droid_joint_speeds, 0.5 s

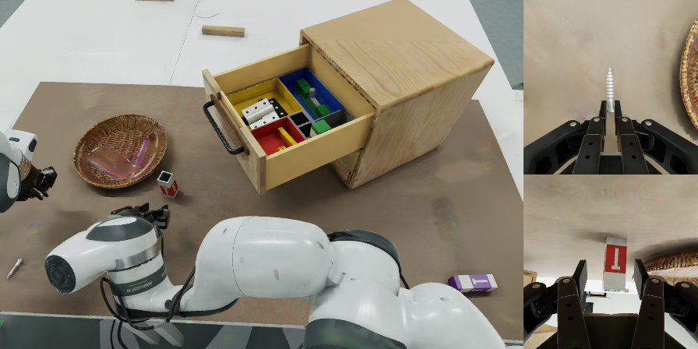R joints 53 48 22 -72 -69 109 -76, 429 291 75, 74 -13 -66, 12 99 -7, 50. L joints -6 -7 30 -145 13 152 -24, 461 605 70, 19 16 -97, 64 -77 0, 12. Camera -2 -3 862, 57 3 -82, 5 -100 0

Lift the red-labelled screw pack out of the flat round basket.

[0.10, 0.20, -0.11, 0.23, -0.09, -0.10, 0.11, 0.44, 0.00, -0.01, 0.00, -0.01, 0.00, 0.00, 0.00, 0.98]
